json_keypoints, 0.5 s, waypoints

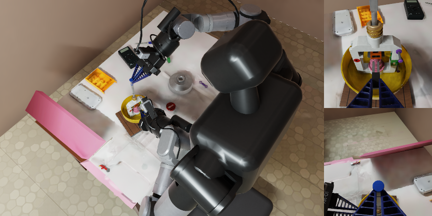R 440 3 302, 22 84 -50, 97 -24 2, 8. L 384 24 132, 84 -22 -49, -25 -97 0, 11. Camera -42 415 1153, 32 -39 -86, -78 -62 -1
{"right": {"points": [413.9, -98.0, 362.1, 426.6, 6.0, 302.0, 453.8, -0.8, 302.5]}, "left": {"points": [283.4, 50.2, 191.5, 380.6, 8.9, 132.5, 388.4, 39.1, 132.4]}}

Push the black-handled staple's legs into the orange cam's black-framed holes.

{"right": {"points": [413.3, -97.6, 350.4, 429.8, 5.5, 290.5, 449.2, 0.6, 290.9]}, "left": {"points": [283.3, 50.0, 191.4, 382.0, 14.0, 132.4, 386.9, 33.4, 132.3]}}
